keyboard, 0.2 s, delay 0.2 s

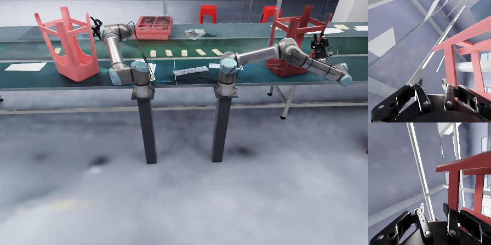R 944 623 1714, -21 -87 46, -24 50 84, 58. L -755 622 2012, -40 -86 -32, -47 49 -73, 57. Camera 1745, 0 64 77, 100 0 0

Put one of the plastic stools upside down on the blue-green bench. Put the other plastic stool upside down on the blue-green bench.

R> d1 r1 s1 x1 L> d1 r1 w2 x1
